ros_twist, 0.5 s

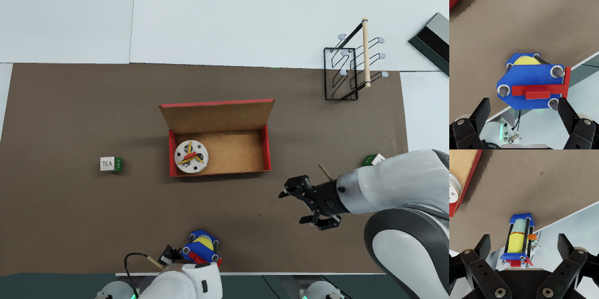R 392 -183 257, -26 49 -83, -76 -64 -14, 87. L 245 80 225, -4 -6 -100, -54 -84 7, 88. Camera 458 11 882, 15 -2 -99, 1 -100 2

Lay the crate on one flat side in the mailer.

right_twist: {linear: {x: 0.000, y: 0.000, z: 0.001}, angular: {x: 0.00, y: 0.00, z: 0.00}}
right_gripper: {position: 0.088}
left_twist: {linear: {x: 0.000, y: 0.000, z: -0.031}, angular: {x: -0.01, y: -0.01, z: 0.02}}
left_gripper: {position: 0.088}
